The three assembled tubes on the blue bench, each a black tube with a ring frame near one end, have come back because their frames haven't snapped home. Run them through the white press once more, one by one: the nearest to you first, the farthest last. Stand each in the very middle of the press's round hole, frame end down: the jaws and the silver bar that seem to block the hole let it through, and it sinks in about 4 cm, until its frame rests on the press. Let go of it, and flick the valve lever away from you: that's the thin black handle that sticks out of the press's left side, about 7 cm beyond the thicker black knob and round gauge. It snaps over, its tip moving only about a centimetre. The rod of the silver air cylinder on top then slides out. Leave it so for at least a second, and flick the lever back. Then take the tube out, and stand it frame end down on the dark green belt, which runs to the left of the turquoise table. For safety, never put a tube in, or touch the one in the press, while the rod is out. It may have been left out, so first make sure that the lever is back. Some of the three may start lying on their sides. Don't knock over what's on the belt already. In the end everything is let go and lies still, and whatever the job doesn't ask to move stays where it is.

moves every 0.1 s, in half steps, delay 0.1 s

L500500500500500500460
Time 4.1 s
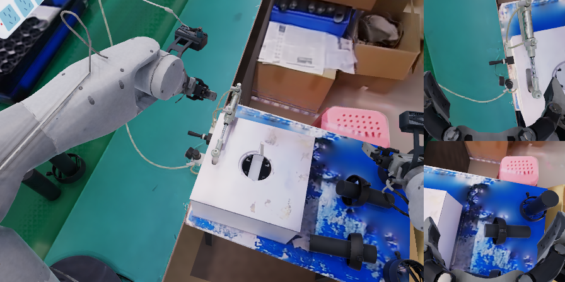C559 R608651336515555582599497484126e627659227 L488642373525581553589503455126e425577278

L500500500500500500460
L500500500500500500460
L500500500500500500460
L500500500500500500460
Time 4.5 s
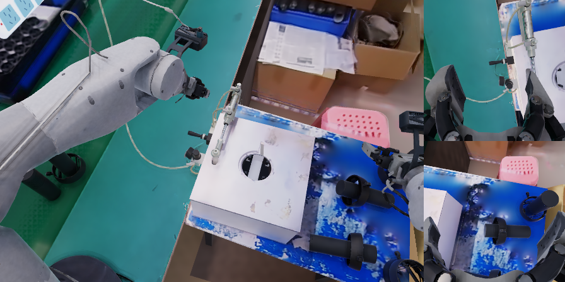C559 R608651336515555582599497484126e627659227 L488642373525581553589503455069e425577278

L500500500500500500461
L500500500500500500477
L500500500500500500490
hold
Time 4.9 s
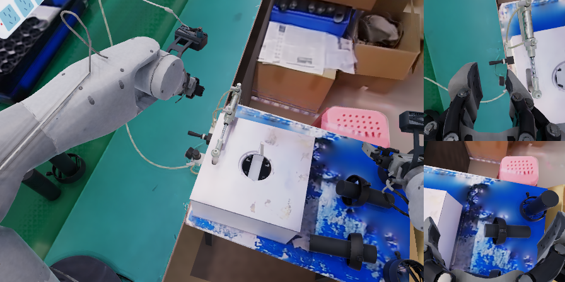C559 R608651336515555582599497484126e627659227 L488642373525581553589503455030e425577278

hold
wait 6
L496516500502510499500
L489532502503520501500
L480556503501528502500
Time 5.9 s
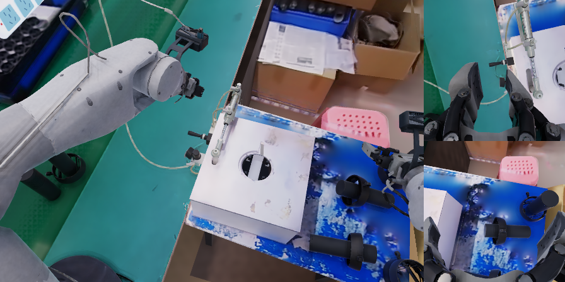C559 R608651336515555582599497484126e627659227 L487644373528580552585504448030e423579279

L479564504503534501500
L475570501503536501500
L474572500503536501500
L475572501503536501500
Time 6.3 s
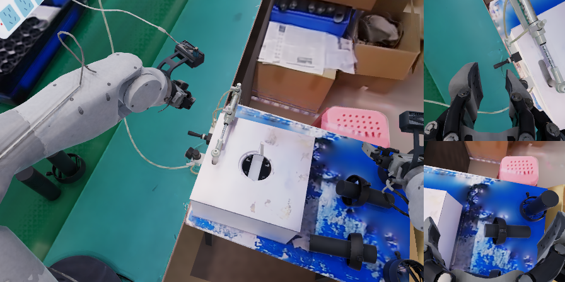C559 R608651336515555582599497484126e627659227 L484656374541579546568507427030e417585282

L475570501503536501500
L475568501503536501500
L475570501503536501500
L475570501504534500500
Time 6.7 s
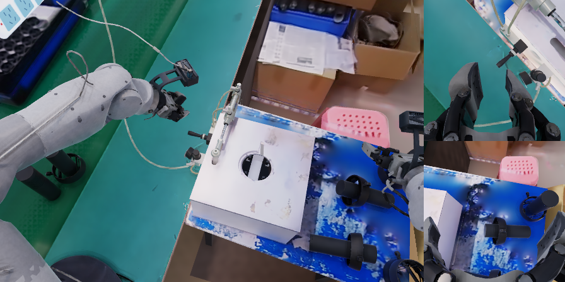C559 R608651336515555582599497484126e627659227 L480669374552578535545510411030e414592286

L475570501503534501500
L479566501503534501500
L485562502503534501500
L489554502503528501500
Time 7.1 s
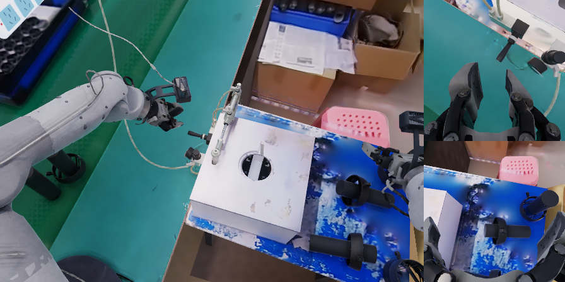C559 R608651336515555582599497484126e627659227 L477682374559577523520513403030e414600291

L495546503503524501500
L501536502502520499500
L504532502500516500500
L505526501501514502500
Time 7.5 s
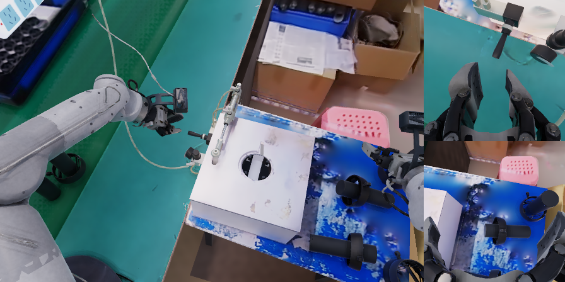C559 R608651336515555582599497484126e627659227 L476691374562577514504515401030e416607296

L508520502502512499500
L508516502502510499500
L508514502500508500500e526500512
L510512501500506500500e531496512
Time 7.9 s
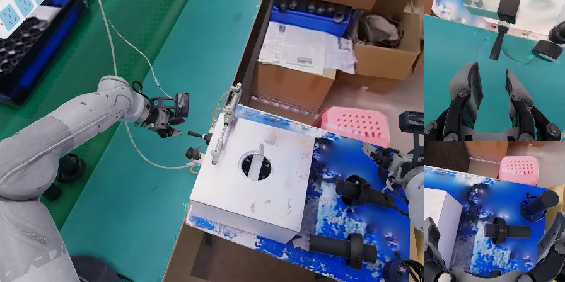C559 R608651336515555582599497484126e627659227 L478693374564576511498516401030e419609298

L505514501502506503500
L504514502
L508512502
L505508501
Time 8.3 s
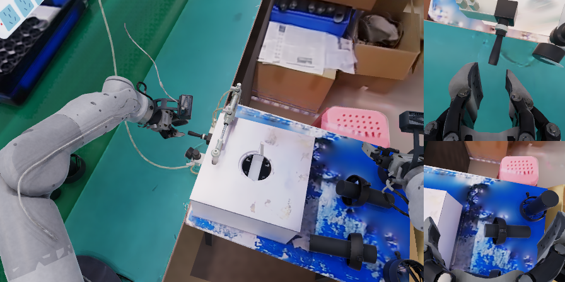C559 R608651336515555582599497484126e627659227 L479696375563577510495516401030e422609300

L505502501e512498504
Le511496503
hold
hold
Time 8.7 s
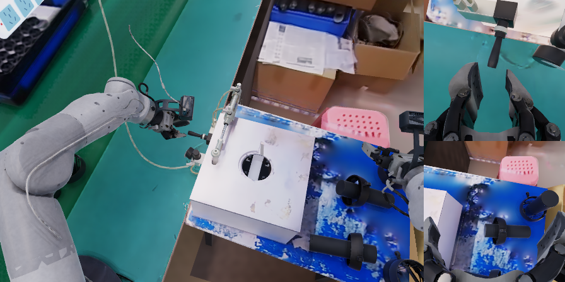C559 R608651336515555582599497484126e627659227 L480696375563577510495516401030e424609300

hold
hold
R502510487496492493460 L512514504
R502522473494486487460 L525528506
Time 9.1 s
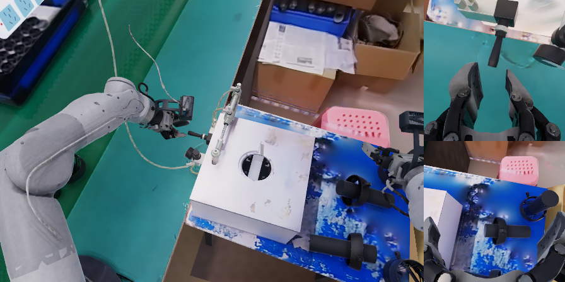C559 R608652335514556582599495487115e628659224 L480696376563577511496517402030e425610301

R506534459491480482470 L530538503
R505542450488476477489e525478433 L525536503
R508544448487476475500e523472427 L513522494e526500508
R509544445487474475500 L501510483e514486501
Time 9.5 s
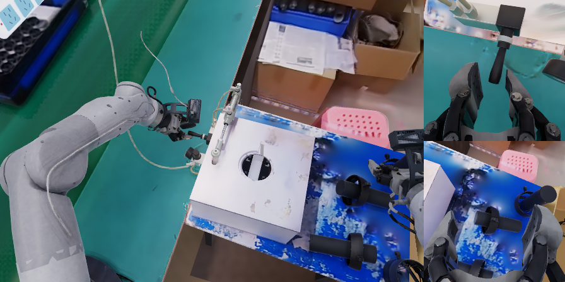C559 R609659326509560579598479504086e631657214 L486702376564576510496517402030e428612303

R505544447487474475500 L490504480
R506548445487474475500 L493502481
R503546444485474476500 L495502480
R508548444485474476500 L495506477
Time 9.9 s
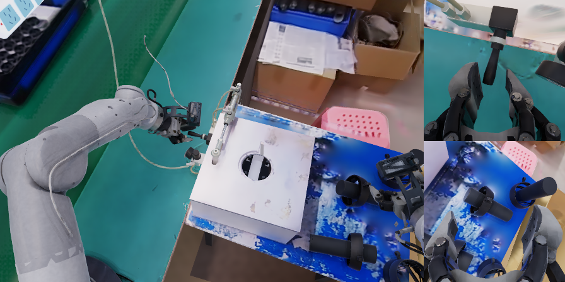C559 R610667315505566575590464525086e633653201 L484702374563577511496518402030e429609302

R506546445488474477500 L497506483
R505548443485474476500 L498506489e513494502
R505548443485474476500 L498504501e519498505
R506548445488474477500 L499506505
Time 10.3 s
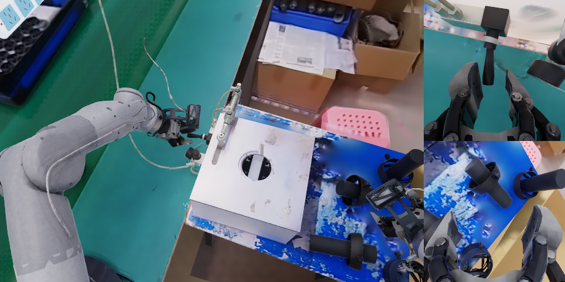C559 R610676305503571570576453545086e633648189 L485702372563577510495517402030e429608302

R507546446486476478500 L500504512
R505544450486478481500 L501504513
R503534458490480483500 L502502508
R503532463491484485500
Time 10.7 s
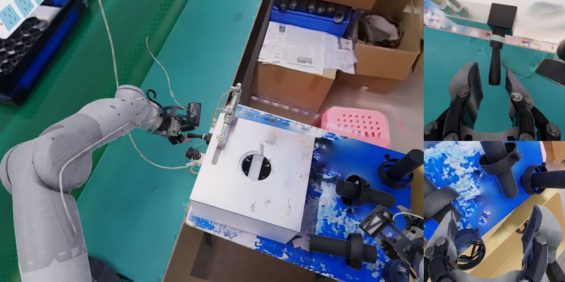C559 R611683296502576565559447560086e632643181 L485703375563577510495517402030e432609303

R501526471493486488500 Le515496502
R500524477494488490500 Le518496503
R502520480495490491500 L496504498
R500518481494492494500
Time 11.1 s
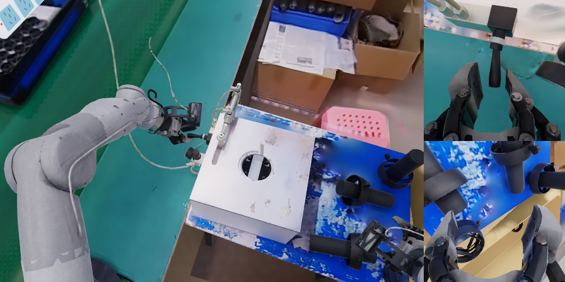C559 R611688291503578562549445567086e631640177 L485703374563577510495517402030e433609303

R502514485495494496500
R502512487497494495500
R502512487497494495500
R499514487497494495500
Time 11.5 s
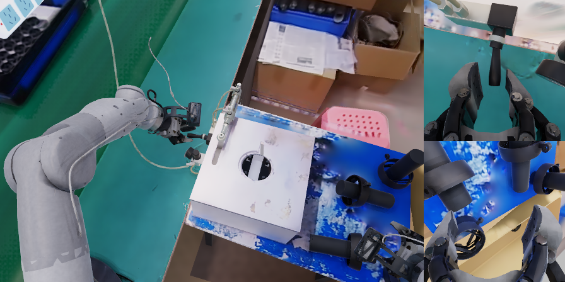C559 R612690289503580560544445571086e630638175 L485703374563577510495517402030e434609303

R500514488497494495500 Le515498502
R500514488495494496500 Le517498501
R500508493
R500504496
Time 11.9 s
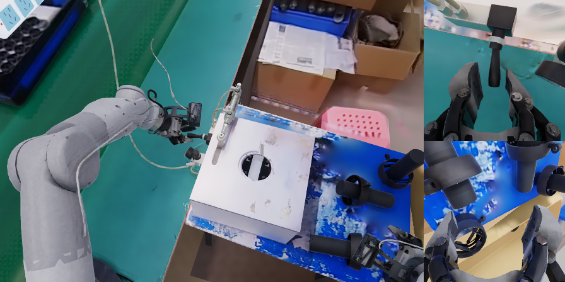C559 R612692287503581559540445573086e629637174 L485703374563577510495517402030e435608303

hold
hold
hold
hold
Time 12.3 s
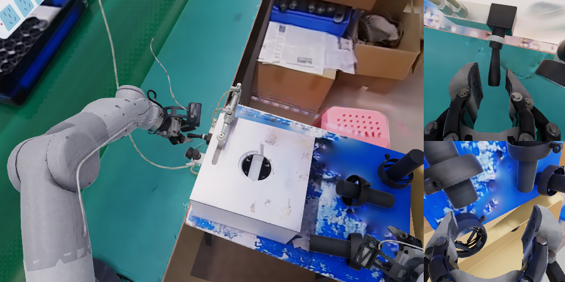C559 R612692287503581559540445573086e629637174 L485703374563577510495517401030e435608303

hold
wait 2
R501512495498496492500
R502524487493492485500
R498540478486486481500
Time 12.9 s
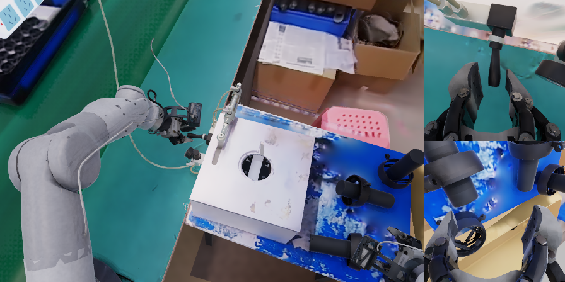C559 R613694286506582557535445575086e630638174 L485703374563577510495517401030e435608303

R497548476483482475500
R496554482483482475500
R493556485483482475500
R497558502487484482500
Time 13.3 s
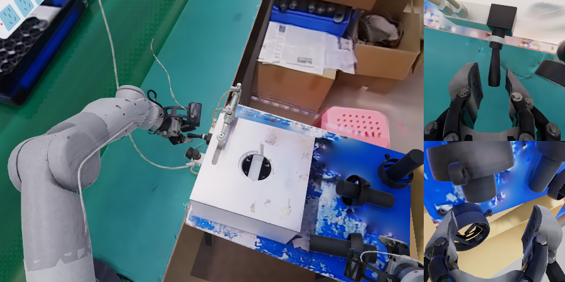C559 R613704282516586548516449585086e631641178 L485703374563577510495517401030e435608303

R499558517491488489500
R505552520495496496500
R504542518
R502524511500500500460
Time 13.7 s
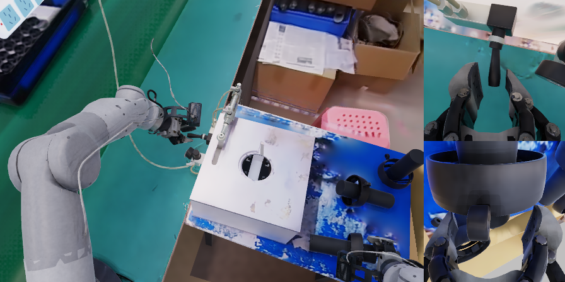C559 R614713285518587546509452587086e632647184 L485703374563577510495517401030e435608303

R498510504500500500460
R498502501500500500460
R498500501500500500460
R498500501501500502460
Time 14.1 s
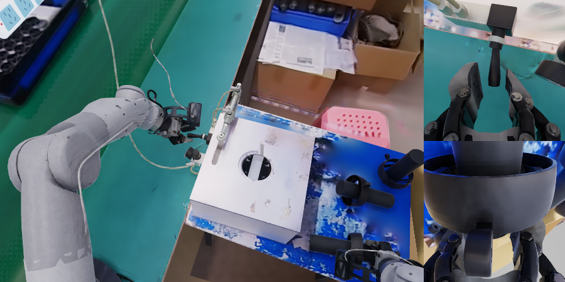C559 R614714285518587546508452587052e633648185 L485703374563577510495517401030e435608303

R498500501501500502460
R498500501500500500460
R503496512500490500490
R505494523500480500490
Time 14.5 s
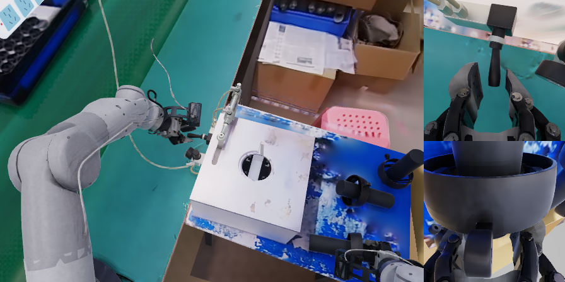C559 R614715286517587547506452587052e633648185 L485703374563577510495517401030e435608303

R509494534500472500490
R513492544500466500490
R518492548501466502490
R521492546503466501490
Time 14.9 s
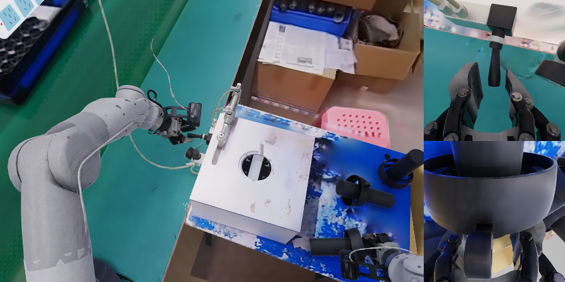C559 R615714294505587548485453587052e633650187 L485703374563577510495517401030e435608303

R523496545503466501490
R522498543501466502490
R518500538501472502490
R517500532501478502490
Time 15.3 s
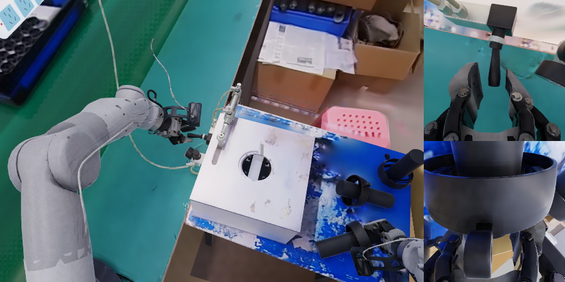C559 R619715301493587549464452580052e633652191 L485703374563577510495517401030e435608303

R509500518500488500490
R507498507
R501498502500500500521
R501498502501500502521
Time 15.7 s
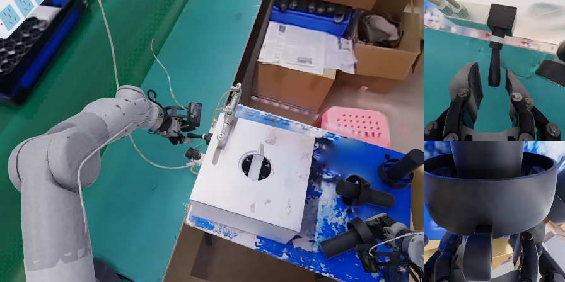C559 R620715304490587548460452578053e633654194 L485703374563577510495517401030e435608303

R500498500501500502518
R500498500500500500505
hold
hold
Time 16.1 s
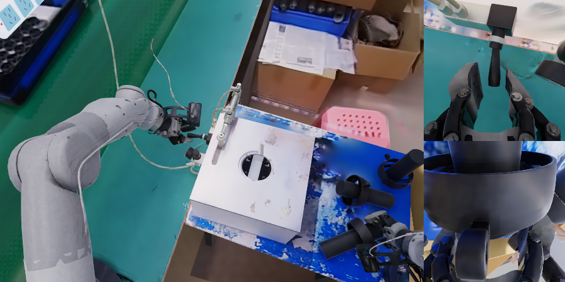C559 R620715304490587548460452578071e633653193 L485703374563577510495517401030e435608303

hold
R501482490500500500514
R504464479500500500514
R505444474505502501509
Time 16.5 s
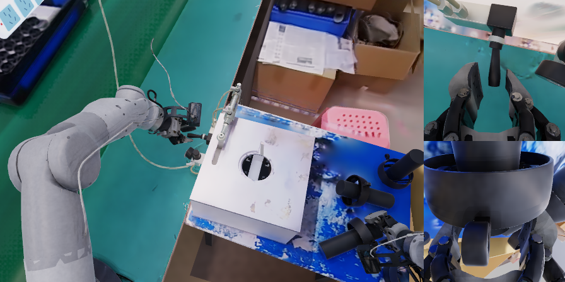C559 R620712302489587548460452578083e633651190 L485703374563577510495517401030e435608303

R501432471514504503500
R490442461514506501500
R481458450510506501500
R462478448507506500500
